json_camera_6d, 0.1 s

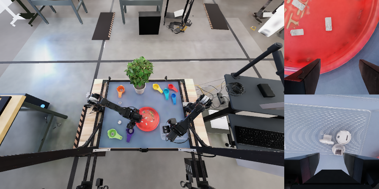R 265 317 913, -3 33 94, -100 7 -6, 44. L -63 252 964, 24 47 85, -33 86 -38, 48. Camera 1035, 0 -43 -90
{"right": {"position": [0.265, 0.317, 0.913], "rotation": [0.089, 0.940, -0.328, -0.996, 0.074, -0.059], "gripper": 0.044}, "left": {"position": [-0.063, 0.252, 0.964], "rotation": [0.912, 0.188, -0.364, -0.330, 0.864, -0.381], "gripper": 0.048}}

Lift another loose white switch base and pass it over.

{"right": {"position": [0.255, 0.312, 0.903], "rotation": [0.154, 0.930, -0.333, -0.984, 0.115, -0.134], "gripper": 0.044}, "left": {"position": [-0.078, 0.253, 0.963], "rotation": [0.908, 0.220, -0.357, -0.354, 0.859, -0.369], "gripper": 0.049}}
